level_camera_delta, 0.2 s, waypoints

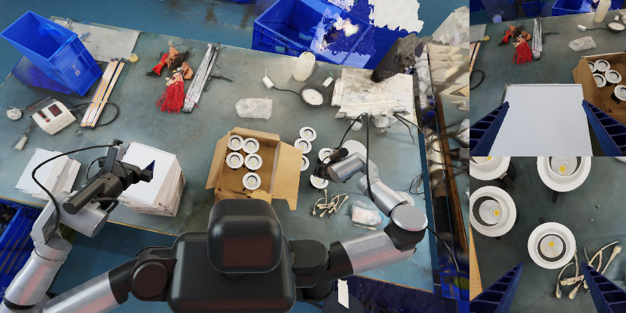R 440 1073 350, 7 97 25, 96 0 -27, 78. L -310 759 314, 21 57 80, 96 5 -29, 103. Camera 1213, 2 92 39, 100 -2 0

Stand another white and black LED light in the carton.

R503518504500486500501
